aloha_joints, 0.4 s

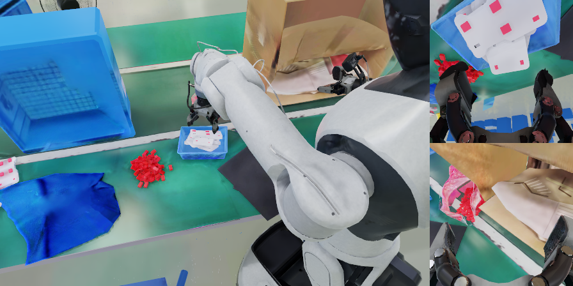R joints -119 -81 123 -126 -60 -34 22, 358 -348 215, 94 24 -24, 25 -97 -1, 120. L joints -17 -97 63 -45 -39 -30 -63, 505 123 140, -8 17 -98, -89 -45 0, 82. Camera -57 514 976, 46 -37 -81, -62 -79 0
[-0.290, -1.700, 1.097, -0.781, -0.687, -0.520, -1.091, 0.68, -2.075, -1.415, 2.150, -2.202, -1.053, -0.599, 0.382, 1.00]

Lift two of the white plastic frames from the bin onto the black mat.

[-0.181, -1.759, 1.085, -0.579, -0.820, -0.326, -1.299, 0.68, -2.075, -1.415, 2.150, -2.202, -1.053, -0.599, 0.382, 1.00]
